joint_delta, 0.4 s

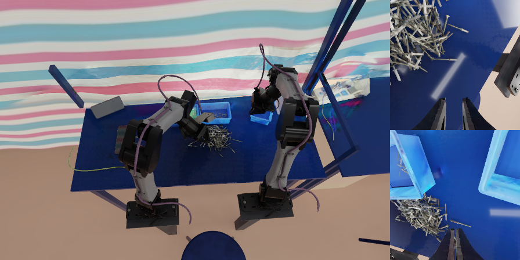R joints -10 114 92 -72 -24 4, 369 -222 112, 0 41 -91, -26 -88 -40, 1. L joints -26 103 71 -55 39 14, 249 -9 107, -25 -58 -78, -58 -56 60, 14. Camera -172 44 973, 48 -1 -88, -6 -100 -2

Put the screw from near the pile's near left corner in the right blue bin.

R485575606506647574499 L495531542435407654499
